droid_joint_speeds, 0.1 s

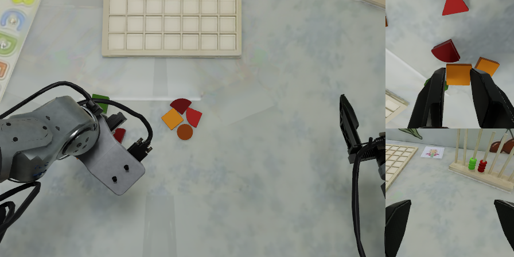R joints 5 -16 -24 -34 17 34 30, 275 -232 110, 93 19 -32, 20 -98 -1, 82. L joints -117 66 -133 -30 -13 20 -39, 219 145 46, 4 -2 -100, -71 71 -4, 23. Camera 151 5 686, 13 1 -99, 3 -100 0

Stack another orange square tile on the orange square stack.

[0.00, 0.00, 0.00, 0.00, 0.00, 0.00, 0.00, 0.00, 0.06, 0.46, -0.03, 0.00, 0.66, -0.53, -0.24, 0.85]
